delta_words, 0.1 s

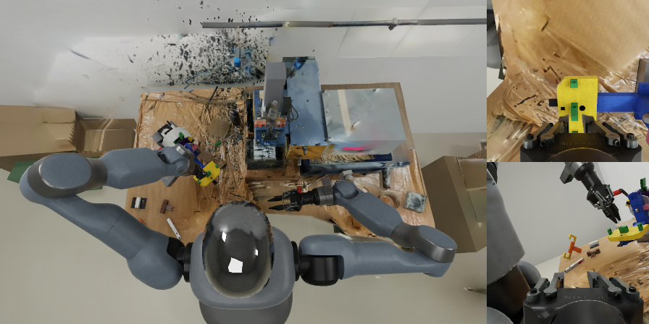R 98 1110 240, -98 16 -13, -5 40 91, 34. L -181 1120 380, 22 96 19, -68 1 73, 20. Camera 1283, -1 93 36, 100 1 0

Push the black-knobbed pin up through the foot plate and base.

R right 8 down 6 near 4 tipaway 1 ccw 2 tipright 4 close 1 L open 1
